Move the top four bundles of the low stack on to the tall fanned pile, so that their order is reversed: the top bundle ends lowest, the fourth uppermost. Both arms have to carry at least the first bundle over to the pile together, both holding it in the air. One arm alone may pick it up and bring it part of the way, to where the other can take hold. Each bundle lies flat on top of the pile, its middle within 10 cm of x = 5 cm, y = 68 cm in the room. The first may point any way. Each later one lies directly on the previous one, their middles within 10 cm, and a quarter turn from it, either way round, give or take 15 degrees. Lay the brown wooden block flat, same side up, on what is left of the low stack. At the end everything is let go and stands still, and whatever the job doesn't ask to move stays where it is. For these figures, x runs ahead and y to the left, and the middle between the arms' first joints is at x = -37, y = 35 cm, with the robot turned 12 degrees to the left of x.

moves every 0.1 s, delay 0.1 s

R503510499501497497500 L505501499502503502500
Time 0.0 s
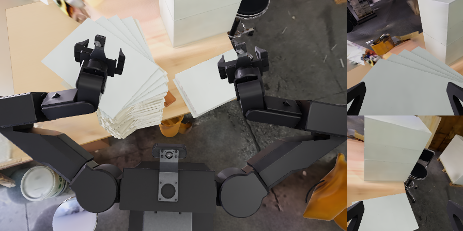C573 R555665354501536593595469511099e624659291 L445664359502535594595529487099e375659299

R507521497502494494500 L510503498505506505500
R514537495500493492500 L515505497507509507500
R517542493500492490500 L518510496506510509500e501497500
R514538493500492491500 L515512496504508508500e501495500
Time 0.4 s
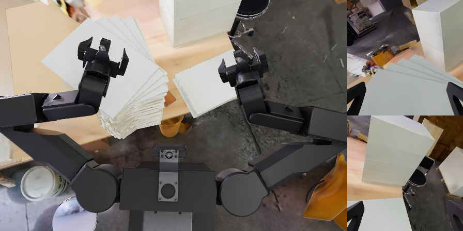C573 R556673354494529595589458519099e629665285 L451663359510525596591537481099e375660300

R515539493500493491500 L515508494505508509492
R514541493500492490500 L517503494508510508492
R515539493499493491500 L515506495506509507500
R516538494500493492500 L513509496505508507500
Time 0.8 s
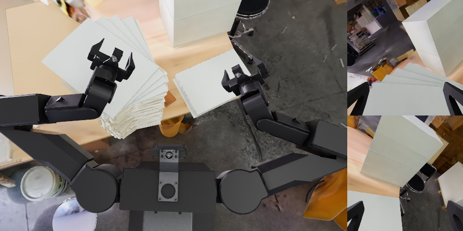C573 R560686352485528595579446529099e634671274 L458663357520516597584549475091e376659300

R516537495502492490500 L514511497506509508500
R519541496499495491500 L513512496504508508500
R520539497500495491500 L513511496504508508494
R517539497501493490500 L515509496506509508494
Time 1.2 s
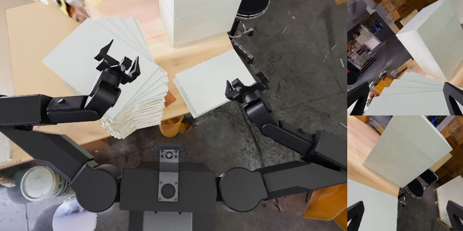C573 R563699350473524593565433536099e637673263 L465664356532507595573562471087e376661301

R519540496499495491500 L512511497505508507500
R520540497499495491500 L512512497504508507500
R518540496501493490500 L513510497506508508500
R519539496499495491500 L512509499505507507500
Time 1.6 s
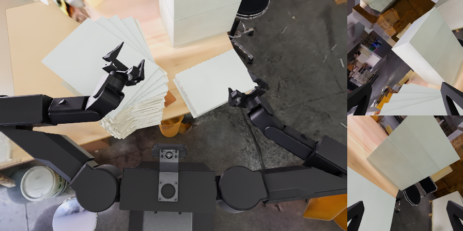C573 R566709349466524591552424539099e638674260 L471665354542501591564571470085e376662301

R520540496499495491500 L513512500504507507494e500509503
R518538496502493490500 L514510500506508508494e500508504
R520541496499495491500 L512509501504507506500
R520542496499495490500 L512505501506507506500
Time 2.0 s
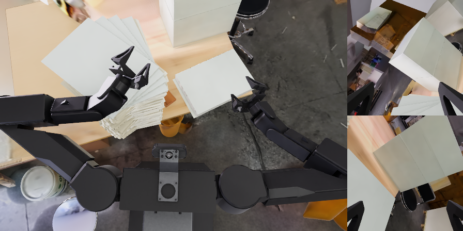C573 R569723348459526587538418542099e638675259 L476668352552497585553579470079e376663302

R519539496501493489500 L514507500507508508500
R519539495500495491500 L513509501505507508500
R519539496500495491500 L514508501505508507494
R516541495501492490500 L516506500507509508494
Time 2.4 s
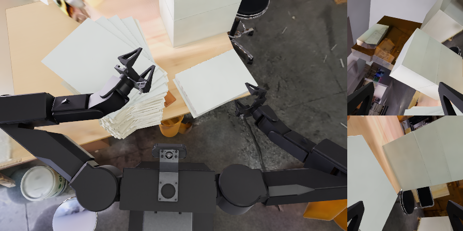C573 R574735347452527584522412541099e638677260 L482669351563494577541587473077e377663303

R515539496500493490500 L514507501506507507500
R513541497500493491500 L515506501506507507500
R511539496502491490500 L517505500507509508500
R512540496500493490500 L514505500507507507500
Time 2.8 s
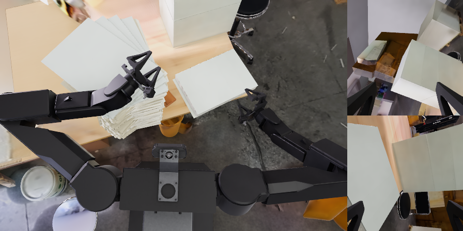C573 R579747345446530579504408538099e638680263 L489672350573494568529593477073e378663305

R513540496500493491500 L513502501507507507494
R511540496501491490500 L516504499507509508494
R511542496500492490500 L515502501508507508500
R510541498500494492500 L514503501507507507500
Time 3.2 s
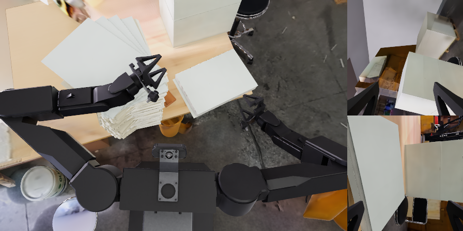C573 R582760344441535573488407535099e636685270 L494673348581494559518597485067e381661307

R509542500501494492500 L514503500507507507500
R507546500500493492500 L514503501507507507500
R506534499499496494500 L510502501505505505500
R505533502499497495500 L509502502504504505493
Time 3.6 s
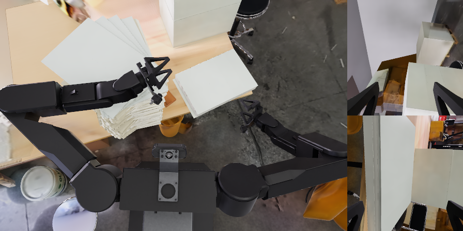C573 R585774345439538569477408531099e633693278 L500674347587496549508599493065e384659310

R502535504500497496500e491525513 L512503500506506507493
R499543505499497496500e487531516 L514503500507508507500
R499531503499498498500 L510501501505505505500
R501522507 L503501504502500502500
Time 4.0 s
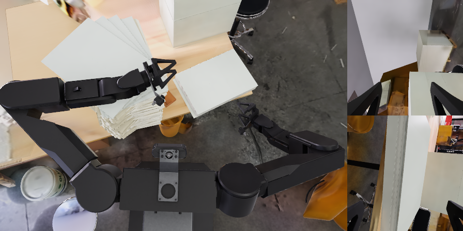C573 R584787345437542566472409531099e630700283 L504675346591499541501600499059e386658312

R501518509 L501500502
R497520507
R496519503
R499514504
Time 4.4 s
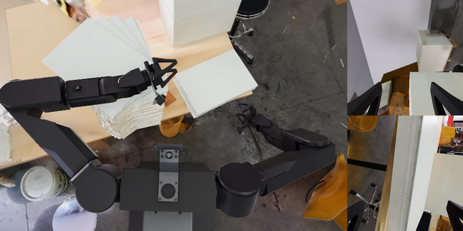C573 R583792348437541566471409530099e627705286 L504675347591499541501600500059e387657312

R500511504
R499510503
R497510502
R497510502
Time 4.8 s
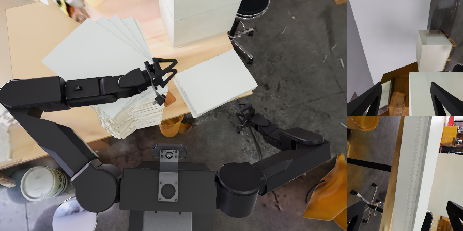C573 R583795350437541566471409530099e625708288 L504675347591500541500600500059e387657312

R497510502
R498508502
R499505501
R500502500
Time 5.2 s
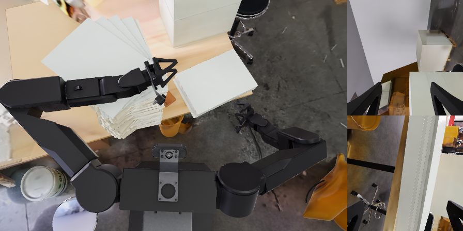C573 R583797351437542566471409530099e624710289 L504675347591500541500600500059e387657312

R500502500
R499502500
hold
R499502499
R499502499
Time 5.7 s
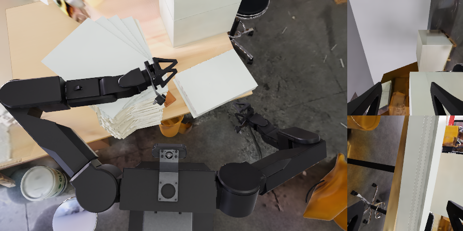C573 R583797351437541566471409530099e624710289 L504675347591500541500600500059e387657312

hold
hold
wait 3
R493502513
R486505526
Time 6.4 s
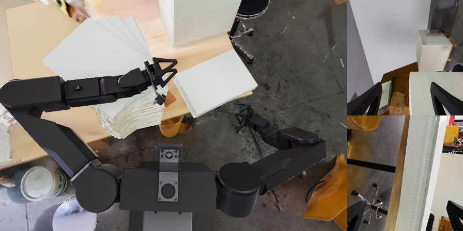C573 R582799352438542566472409531099e622712291 L504675347591500541500600500059e387657312

R483503527
R484501530
R490501535
R491500532
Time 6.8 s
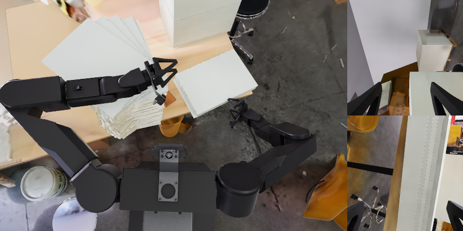C573 R576803362437542565472409532099e617716296 L504675347591500541500600500059e387657312

R493502519
R502507507
R507512502
R504516499
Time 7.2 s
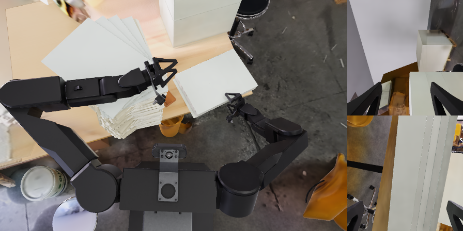C573 R575804366437541567472409530099e612719299 L504675347591500541500600500059e387657312

R500517498
R500518498
R506516485
R513515472497500497500
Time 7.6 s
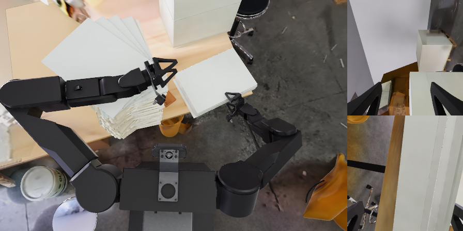C573 R575805369437537568474407526100e611722299 L504675347591500541500600500059e387657312

R517515462496500497500
R522515455495499497500
R524515455494499497500
R521515459494499497500
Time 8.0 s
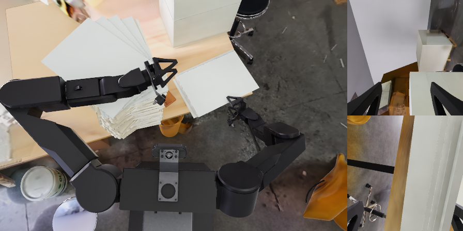C573 R578805360437536569474407526100e614722295 L504675347591500541500600500059e387657312

R516515465495498497500
R512500472495498497500
R510486477495499497500
R510487481496499498500
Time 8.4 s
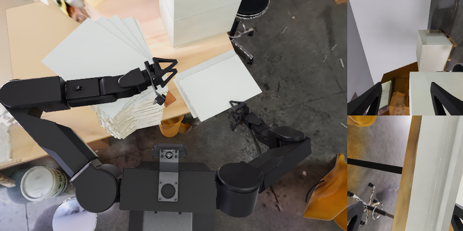C573 R581805353438541567472409529100e618719292 L504675347591500541500600500059e387657312

R506490492
R501494501
R501495501
R501496500
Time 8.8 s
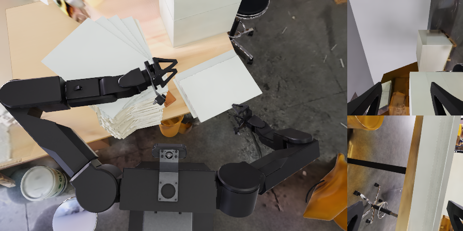C573 R582803351438541567472409530100e621716290 L504675347591500541500600500059e387657312

R501496500
R500497500
hold
hold
R502500499
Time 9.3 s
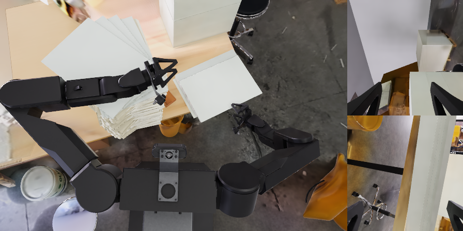C573 R582803351437541566472409530100e621715290 L504675347591500541500600500059e387657312

R502499500
R502499500
R503499500
R503500500
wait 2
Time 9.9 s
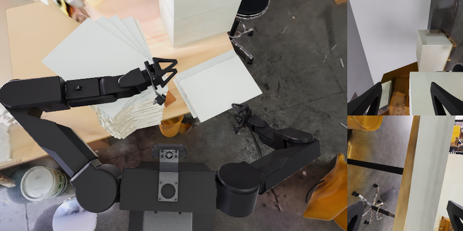C573 R582802351437541566472409530100e621715290 L504675347591500541500600500059e387657312

hold
R497497504504500504480
R492492508509500509480
R491495511510502510470
R483501509509500511482
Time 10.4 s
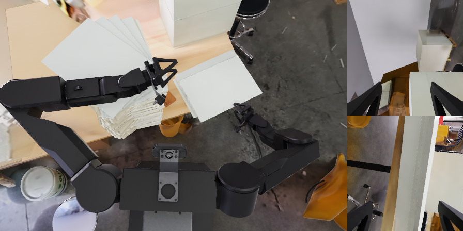C573 R583798353435529570479404520070e619718290 L504675347591500541500600500059e387657312

R480498510510500512470
R484497512510501511482
R487497511510501511470
R487497511510501511481
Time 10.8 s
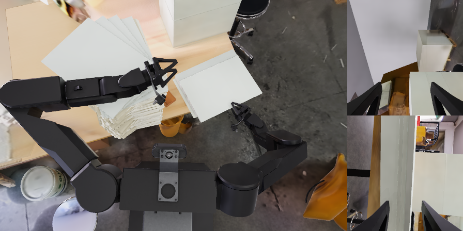C573 R578794357431507572494400504030e614727291 L504675347591500541500600500059e387657312

R489501507505501506470
R492505503501501502482
R496503500500500501494
R497502500501501501495
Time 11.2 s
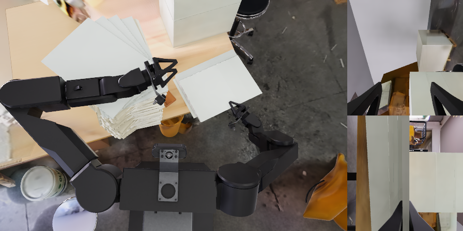C573 R576794359431500573499400500005e611731291 L504675347591500541500600500059e387657312

R496502500500501501495
R496502500500500501495
R495489501
R496476501
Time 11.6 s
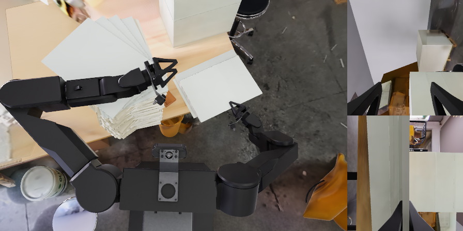C573 R576794359433500574499400499005e613729290 L504675347591500541500600500059e387657312

R496454498
R505435501
R506422504503500502495
R500419505504500503495
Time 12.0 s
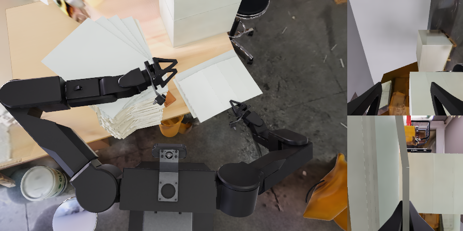C573 R576776358433504574497400503005e622714287 L504675347591500541500600500059e387657312

R493421502504498503495
R491423500504498503495
R493423502504499503495
R493421503504499503495
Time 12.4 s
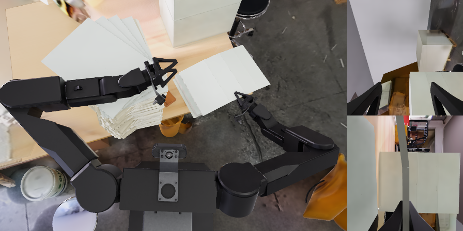C573 R575756359432505573497400504005e630698282 L504675347591500541500600500059e387657312

R491419505505500503495
R490416505506500503495
R489416506506500503495
R488417506506500503495
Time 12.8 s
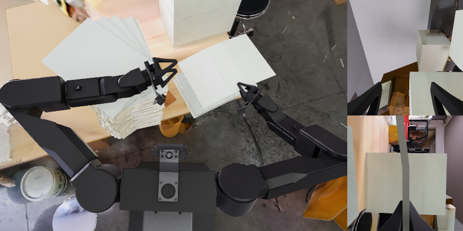C573 R572729361433506574497400505005e635684273 L504675347591500541500600500059e387657312

R486418506506500503495
R485419505506499503495
R484419505506499502495
R485419506506500502495
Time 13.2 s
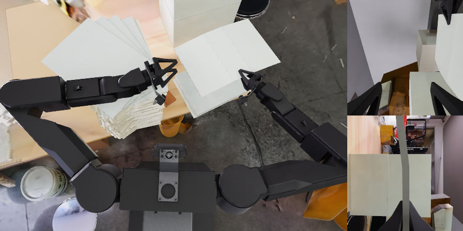C573 R567709365433506574498400506005e636677269 L504675347591500541500600500059e387657312

R485419506507500502495
R484419506507500502495
R482421506507500502495
R478421506507498501495
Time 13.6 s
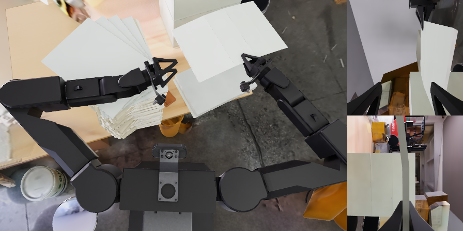C573 R563683369435505576499400506005e636671268 L504675347591500541500600500059e387657312

R481444501506497501495e496484508
R491466499507499502495e498489503
R500488498503500501495
R501497499
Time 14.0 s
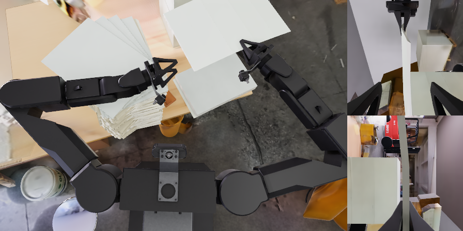C573 R559674369434502575499400502005e635668270 L504675347591500541500600500059e387657312

R501491499
R501488498503500501495
R501489498
R500490499
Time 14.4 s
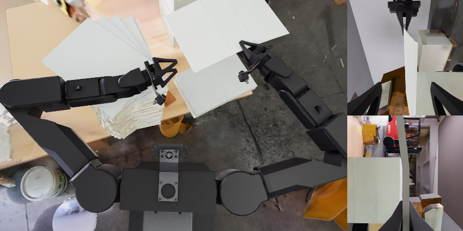C573 R559673369434501575499400501005e635668270 L504675347591500541500600500059e387657312

R500493499
R500497499
hold
hold
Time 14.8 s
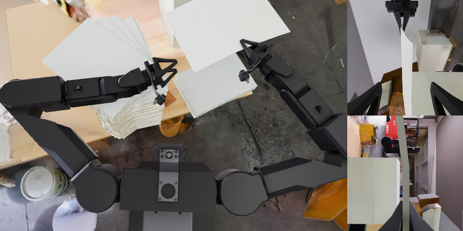C573 R559672369433501575499400500005e635668270 L504675347591500541500600500059e388657313

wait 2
L506500503
L512501506
L522502511500501500487
L527503515500501500487
L527503517500500500485
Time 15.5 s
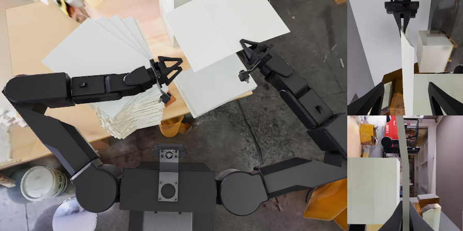C573 R559672369433501575499400500005e635668270 L513675350591499540500600502044e394656318

L522505515499499500493
L517506513
L510505508
L509504507498500499492
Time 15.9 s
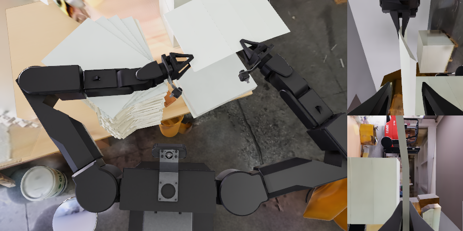C573 R559672369433501575499400500005e635668270 L519675353591500541499600502038e401655323

L508504506498500499492
L509505506499500500495
L508505505
L507504505
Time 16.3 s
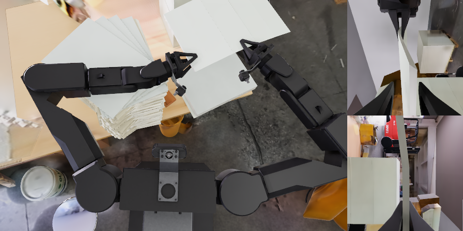C573 R559672369433500575499400500005e635668270 L522675355591500541499600502030e404655325

L508505505
L508505505
L506505504
L503504503498500499485
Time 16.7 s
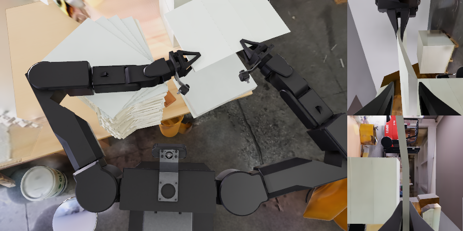C573 R559672369433500575499400500005e635668269 L524676356591500541499600502030e406655326

L501504501498500499485
L501504501498500499492
L501504501
L501503500
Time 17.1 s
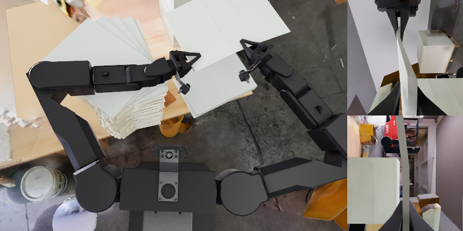C573 R559672369433500575499400500005e635668269 L524676357591500541500600502014e407656326

L500503501
L500501500499500500486
L500501500500500500486
L500502500500500501494
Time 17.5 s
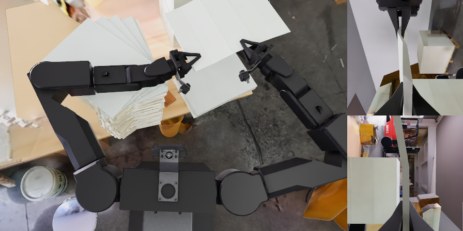C573 R559672369434500575499400500005e635668269 L525675357591498541502600501005e407656327

L500505500500500501495
L500505500500500501495
L500505500
L500504500
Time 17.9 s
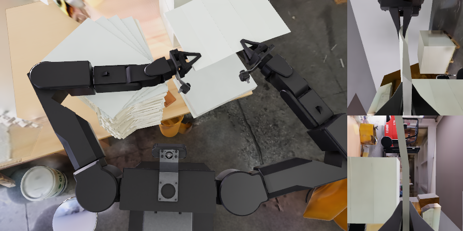C573 R559672369434500575499400500005e635668269 L525675357591498541501600501005e407656327

L500503500
L500502500
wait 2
R487500498 L488499497
R475500495 L476497494
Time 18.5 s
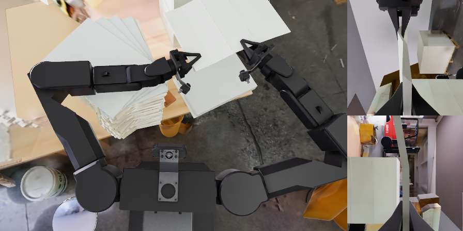C573 R559672369434501575499400500006e635668270 L524676357591499541501600501005e405657325

R464500491 L464496491
R457499490 L460493489
R458499490 L461493489
R458499490 L461491490501498500495
